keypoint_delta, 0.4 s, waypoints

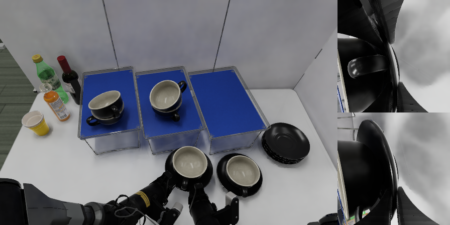R 72 646 207, -16 55 82, 9 84 -54, 4. L 10 644 231, 59 56 59, -41 83 -38, 5. Camera 732, 0 79 61, 100 0 0

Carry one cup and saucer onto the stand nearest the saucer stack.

R504436505505481509503476517 L502431511513487499509494494
